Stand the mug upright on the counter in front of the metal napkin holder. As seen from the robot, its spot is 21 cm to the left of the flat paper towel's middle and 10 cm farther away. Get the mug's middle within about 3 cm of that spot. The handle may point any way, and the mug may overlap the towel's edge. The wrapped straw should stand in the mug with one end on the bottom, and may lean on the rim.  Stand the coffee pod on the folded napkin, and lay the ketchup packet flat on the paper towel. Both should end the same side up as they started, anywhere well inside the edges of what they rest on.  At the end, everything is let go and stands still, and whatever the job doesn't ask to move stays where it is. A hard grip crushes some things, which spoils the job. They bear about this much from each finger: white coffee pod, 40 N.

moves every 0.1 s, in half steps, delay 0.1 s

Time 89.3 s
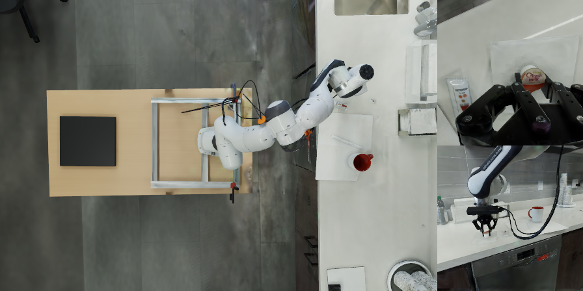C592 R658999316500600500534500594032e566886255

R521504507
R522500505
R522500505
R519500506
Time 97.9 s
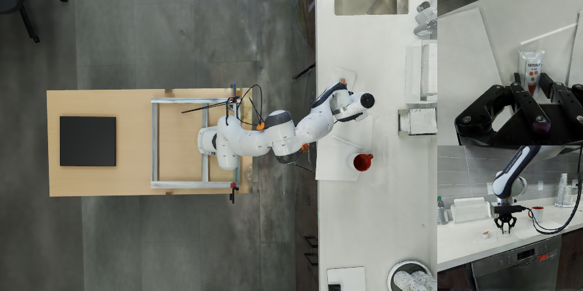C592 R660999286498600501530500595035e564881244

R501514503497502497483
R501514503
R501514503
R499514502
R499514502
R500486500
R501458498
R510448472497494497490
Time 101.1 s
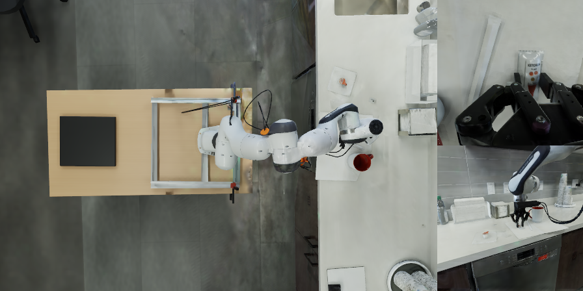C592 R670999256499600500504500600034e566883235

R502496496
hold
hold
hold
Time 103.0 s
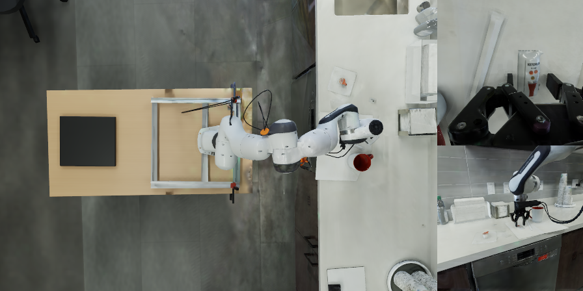C592 R670999255500600499503501600054e565882235

R498410499
R494378499
R493356497
R493348495504500506500
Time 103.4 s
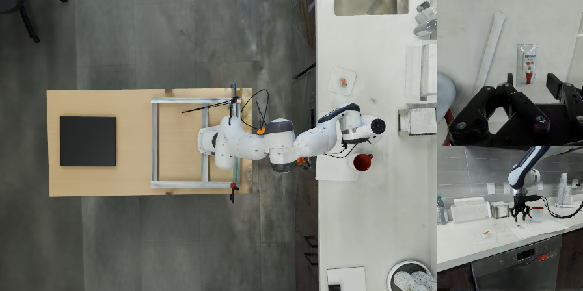C592 R671991255502600497503503600054e561879235

R502368466504496500500
R511392435504488495500
R518436414505484493492
R517470405505484493492
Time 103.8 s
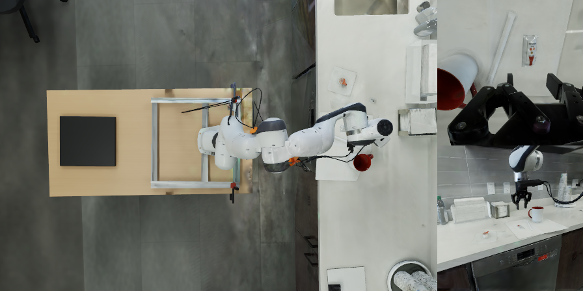C592 R672970249507600495502505600053e554873235

R519492410505484493494
R521506422505484493500
R520510434506486492500
R517508446505488493500
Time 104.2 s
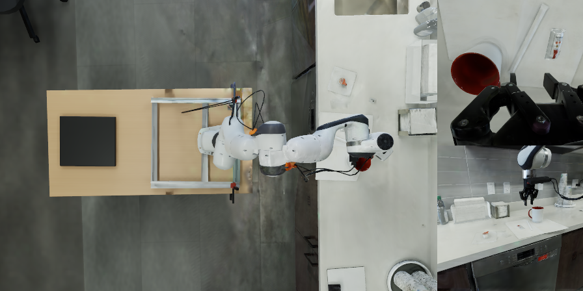C592 R675967232512599494495507600046e552872232

R517508457505488493500
R514506467507490494500
R512506477506492496500
R510510482506492496493
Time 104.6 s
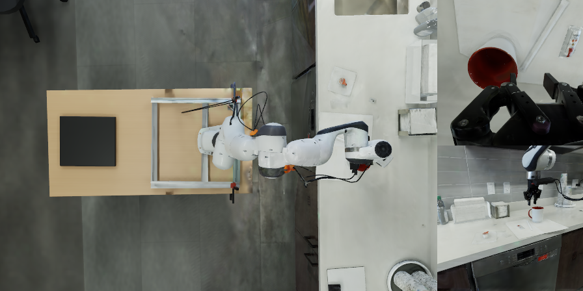C592 R677968226514599493492508599046e551872231

R508514486506492496493
R509518489506494496495
R507520488506494496500
R507520488506494496500
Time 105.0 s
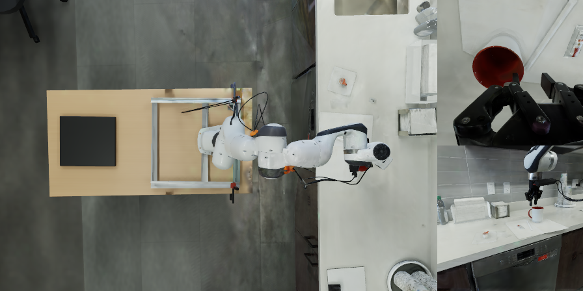C592 R678969224516598493490508599039e551872230

R507518488505494498500
R508514491507494499500
R509508495507496499500
R510506498507496499500
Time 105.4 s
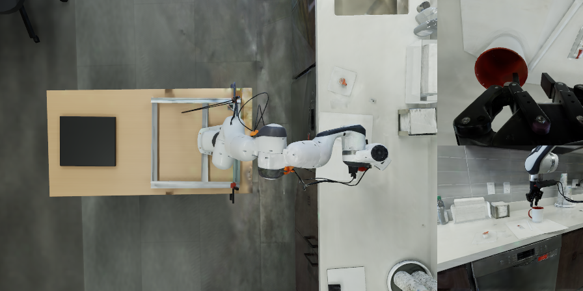C592 R678971223518598493489509599039e551872230

R509506500507496499500
R509506500506496501500
R506508501506496501500
R507506499506498501500
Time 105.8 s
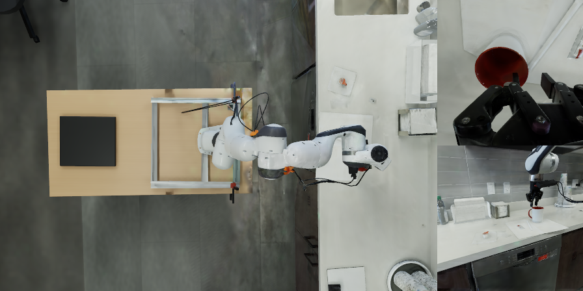C592 R678971223518598494488508599039e551872229

R507506499
R509504500
R508502501
R508500501
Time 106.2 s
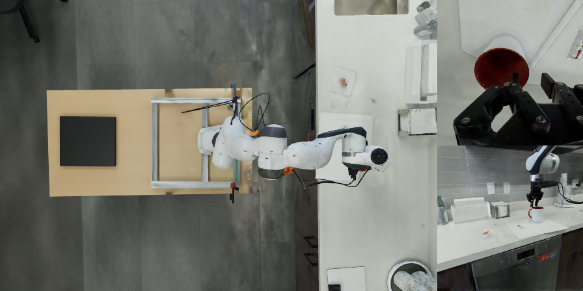C592 R678972222518598496488506599039e552873229

R508498501
R506498502
hold
hold
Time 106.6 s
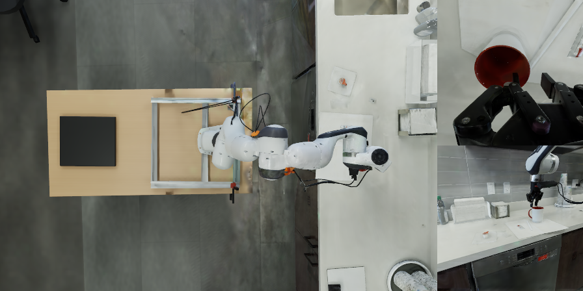C592 R679972222518598497488506599039e552873229

hold
R497500503
R497500503
R497500503
R497500503
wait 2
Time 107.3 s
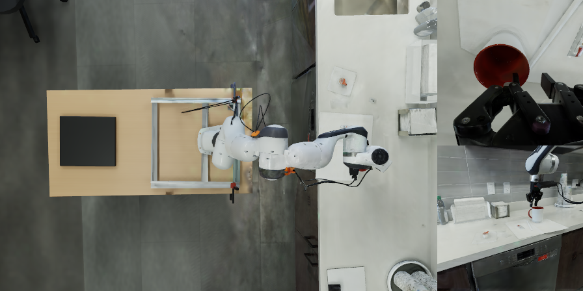C592 R679972223518598497488506599039e553873229

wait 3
R498512499
R503524499
R505536498
R510546498
R514548497
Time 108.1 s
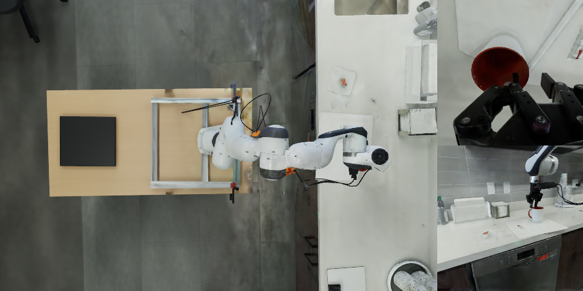C592 R678974223516599497487505599039e554874229

R517548496
R517538496496500494500
R516528494496500494500
R512516492496500494461
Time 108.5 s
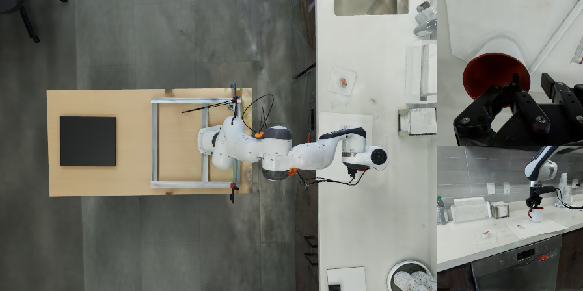C592 R679982224515599499487503599039e557876228

R510508491494500493461
R508502491494500493464
R508502491493500495474
R507502490493500495484
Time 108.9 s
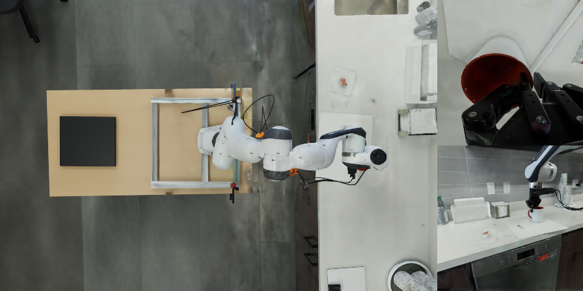C592 R680982224516599499487503599007e557876228

R506502492493500495493
R506502492495502496493
R503502493497502497493
R501502494
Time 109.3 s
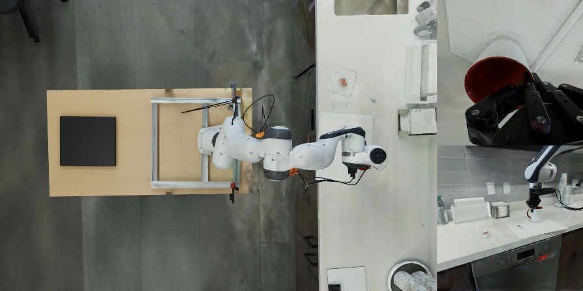C592 R681982223517598497487505599007e557876228

R501502494
R498502495
R497502497
R496476498
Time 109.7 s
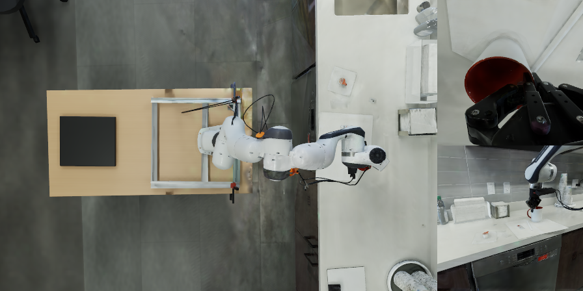C592 R681982223518598497488506599007e557876228

R497450501
R498440530
R500430559
R501430577
R501440594
R500454600
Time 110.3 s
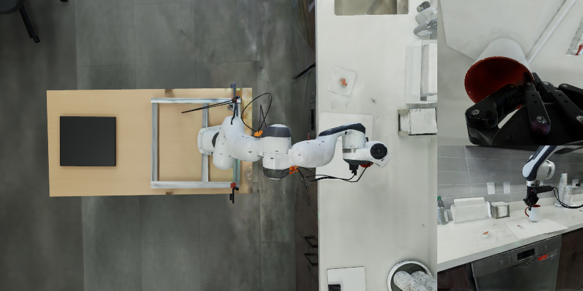C592 R682978229520598497488506599007e556875230

R500464600
R502468601
R504470600
R507470599
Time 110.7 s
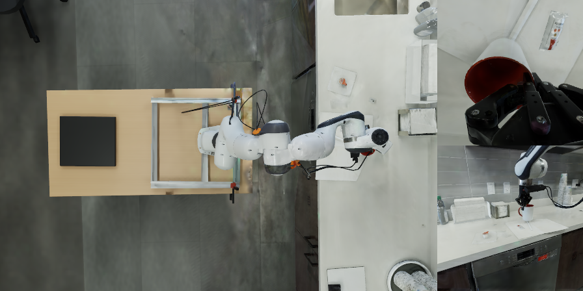C592 R682976244520598496488506599007e556875234

R512474599
R513476600
R515478600
R515480600
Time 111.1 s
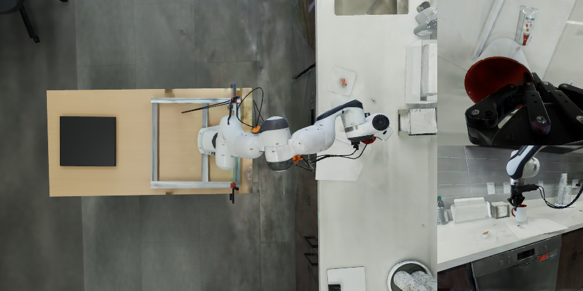C592 R682975259520598496487506599007e557876238

R517480601
R515478600
R517480601
R517480601
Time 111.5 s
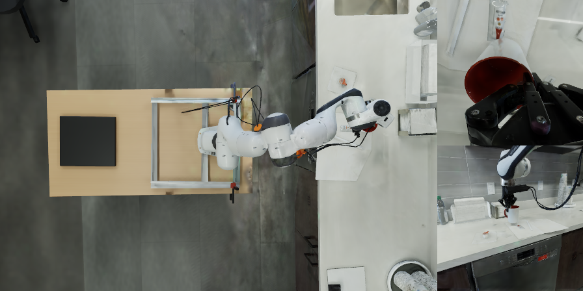C592 R683975275520598496487506599007e561879242

R516480594
R515480572
R513490556
R512498542
